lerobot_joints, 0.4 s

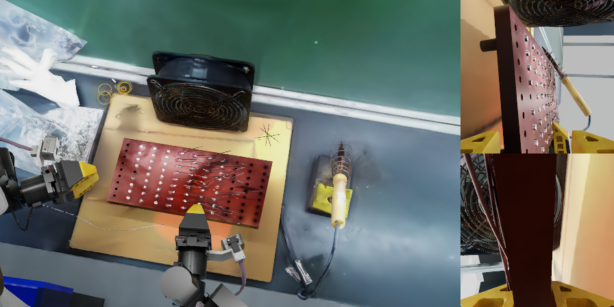R joints 58 113 23 76 51 99, 301 6 86, 98 10 -15, -14 -3 -99, 13. L joints 30 107 49 -23 80 -8, 337 234 101, 51 -84 -18, 7 -16 98, 39. Camera 95 -97 1102, 32 6 -95, 17 -99 0
{"right_j1.pos": 57.8, "right_j2.pos": 112.5, "right_j3.pos": 23.4, "right_j4.pos": 75.8, "right_j5.pos": 51.1, "right_j6.pos": 99.3, "right_grip.pos": 14, "left_j1.pos": 29.6, "left_j2.pos": 106.9, "left_j3.pos": 49.3, "left_j4.pos": -23.3, "left_j5.pos": 80.2, "left_j6.pos": -7.7, "left_grip.pos": 42}

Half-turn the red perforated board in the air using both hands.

{"right_j1.pos": 57.8, "right_j2.pos": 112.5, "right_j3.pos": 23.4, "right_j4.pos": 75.8, "right_j5.pos": 50.7, "right_j6.pos": 99.3, "right_grip.pos": 0, "left_j1.pos": 31.2, "left_j2.pos": 104.9, "left_j3.pos": 52.8, "left_j4.pos": -33.6, "left_j5.pos": 81.5, "left_j6.pos": -0.7, "left_grip.pos": 42}
